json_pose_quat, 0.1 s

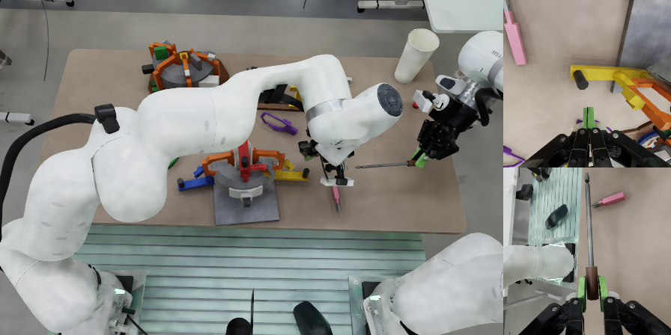R 312 -420 149, -49 45 -75, 86 10 -50, 15. L 344 -152 97, 14 31 -94, -22 93 28, 0. Camera -150 0 1036, 44 0 -90, 2 -100 1
{"right": {"position": [0.312, -0.420, 0.149], "rotation": [0.354, -0.672, -0.651, 0.020], "gripper": 0.015}, "left": {"position": [0.344, -0.152, 0.097], "rotation": [0.085, -0.098, 0.980, 0.152], "gripper": 0.000}}

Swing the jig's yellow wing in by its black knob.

{"right": {"position": [0.313, -0.422, 0.150], "rotation": [0.353, -0.671, -0.651, 0.021], "gripper": 0.000}, "left": {"position": [0.344, -0.152, 0.095]}}
